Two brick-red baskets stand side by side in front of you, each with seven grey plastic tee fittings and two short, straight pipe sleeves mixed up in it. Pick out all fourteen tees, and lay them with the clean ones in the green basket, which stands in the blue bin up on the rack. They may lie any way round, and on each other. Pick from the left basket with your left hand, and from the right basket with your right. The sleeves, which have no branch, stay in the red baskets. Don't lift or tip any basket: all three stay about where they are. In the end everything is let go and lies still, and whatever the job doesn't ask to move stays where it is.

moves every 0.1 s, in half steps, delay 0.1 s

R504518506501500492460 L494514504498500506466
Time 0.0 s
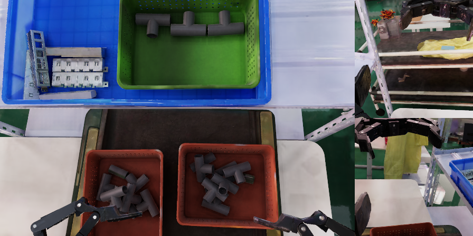C575 R510588232403512522520486597094e613586160 L492585232598508516515514402094e385588170

R507534513503500484460 L489528507495498512466
R515554519504500476460 L483542511491498519475
R518566523504502472476 L479550512490498523493
R513544515503502482488 L485528511497498514500
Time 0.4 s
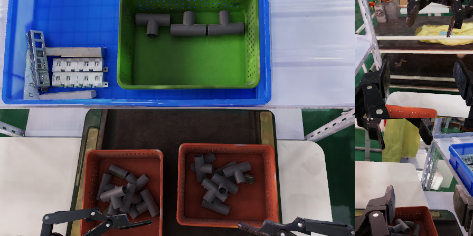C575 R512596235405524522518481597049e613584162 L490592234597518516515510402061e385585172

R511544515503500482500 L485528511495498514500e488466505
R514558521504500474500 L481548513490498521500e487458511
R514558521504500474500e503474518 L477542518492496521500
R512556521504498474500e500474520 L479538518492496521500
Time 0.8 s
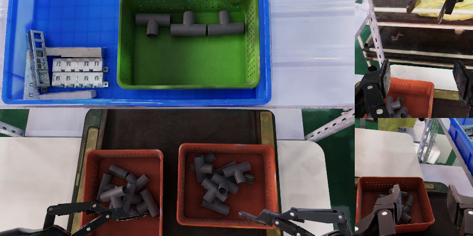C575 R514605238410536523516477596042e613581165 L487600235594530516514506401061e383579174

R516564525504498472500 L477550514492496523500
R514556523504500476500 L483542513495496520500
R514558523504500476500 L483544511493496519500
R516564523504498472500 L481550515490496523500e502468520
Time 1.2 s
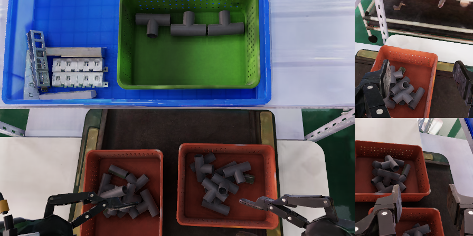C575 R518619243418553524510472595042e612577170 L482611239587547517518502402061e383575177

R512556521504496474500 L483544513492498521500e502466520
R512556521504496474500 L483538519495496520500
R514564523504496472500 L481546519494494524500
R515556519504498476500 L483544513494496522500
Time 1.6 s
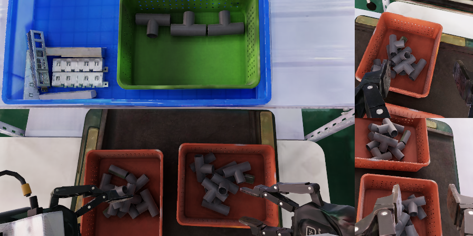C575 R521631247429567524502468595042e609575175 L478622241577561516522498402061e385570181

R512554521504498476500e484484527 L485542513495496520500
R516562523502496470500e477484534 L481550515492494523500
R512554521502496474500 L485544511494496522500e510474521
R513554519504496476500 L487542511495496520500e512472521
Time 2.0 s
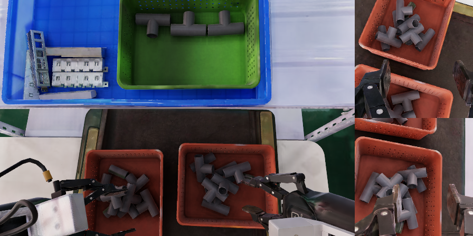C575 R524644251442578524494467594042e605573182 L473633244566574515527496404061e388567186

R517566519504496472500 L481546517494492522500
R511556519504494474500 L483542517497494520500
R509554519504494474500 L487544513496496522500
R514564521504496472500 L483550515494494524500
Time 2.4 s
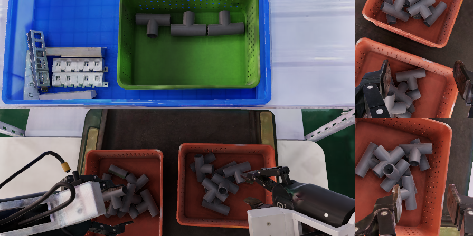C575 R527656255457587524485467593042e599574188 L469643247553583515532496406061e391563191

R513558515502496476500 L487544511497496520500
R509554515504496476500 L487542509497496520500e526482526
R511554515504498476500 L487542507497494520500e526480526
R505550510503496480500 L489532511499496518500
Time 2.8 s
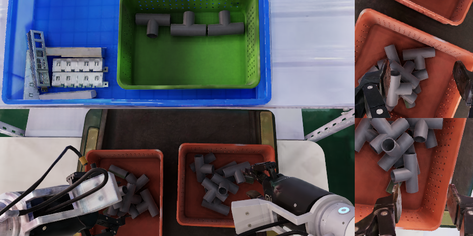C575 R530666258471592525478468592042e592575193 L466653248541590513537497407061e396562196

R504536506503498486500 L493522510499498512500
R504530506501498490500 L496518506499498508500
R500528506500498494500 L494516504499498508500
R500526506 L496516502499498508500
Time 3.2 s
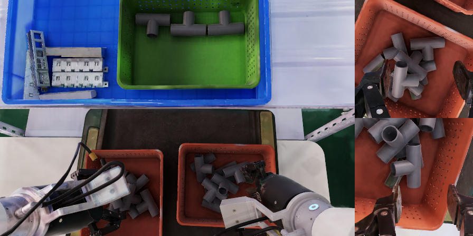C575 R530675260481595526472470591042e586577196 L463659250531594514540500409061e400560200

R502522504500500496500 L498512502
R502516504 L498510502500500504500e508486507
R498516502 L496510502498498504500e509484509
R502518502500500496500 L500506504500498504500
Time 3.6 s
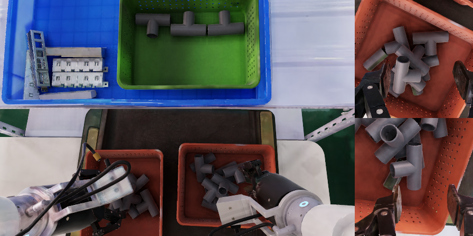C575 R530678261483595526472470591042e584579196 L462662250527595513542501409061e402560201

R502518502e492498505 L500506506502498504500
R500512502 L500506502
R502504504
hold
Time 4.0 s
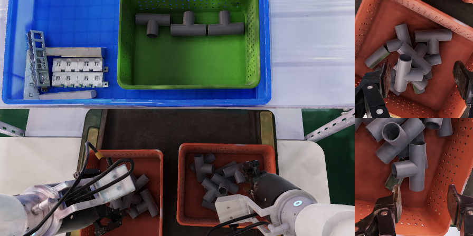C575 R531681261484595526471470591042e582579197 L462663251525596514543502410061e403559202

hold
hold
hold
R512518507500500500492 L498502500500502500480
R527538516500502500492 L496504500500502500480
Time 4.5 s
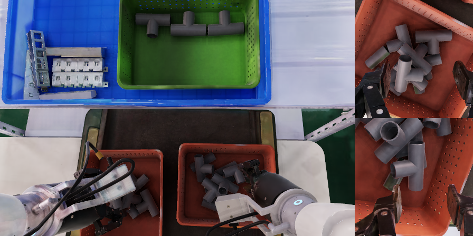C575 R531682262484595526471470591041e582579197 L462663251525596514542502409058e403559202

R535558517498506500495 L494504500500500500487
R533562519 L494504500
R519546511 L494504500500502498500
R507550513500504502500 L494504500
